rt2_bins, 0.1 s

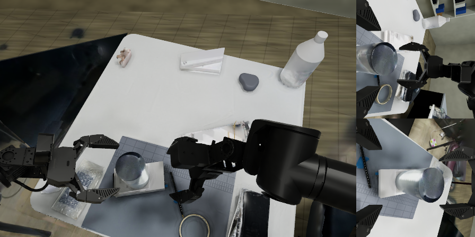R 316 83 114, -21 56 -80, 92 38 3, 108. L 289 190 171, 38 -82 -42, -91 -42 0, 108. Camera 172 10 759, 44 14 -89, 30 -95 0

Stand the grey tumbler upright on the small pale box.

0 128 128 128 128 128 128 0 126 131 131 128 128 128 1
